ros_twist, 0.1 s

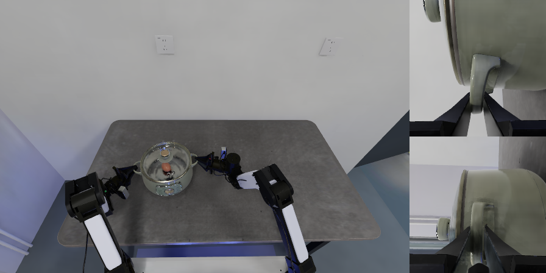R 471 64 116, 35 94 0, 0 -1 -100, 12. L 421 353 117, 78 -63 0, -1 -1 -100, 12. Camera -120 52 884, 70 -3 -72, -2 -100 2

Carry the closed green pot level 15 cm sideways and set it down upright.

right_twist: {linear: {x: 0.002, y: 0.002, z: -0.010}, angular: {x: -0.02, y: 0.03, z: 0.00}}
right_gripper: {position: 0.000}
left_twist: {linear: {x: -0.003, y: -0.005, z: -0.002}, angular: {x: 0.01, y: 0.04, z: 0.01}}
left_gripper: {position: 0.000}
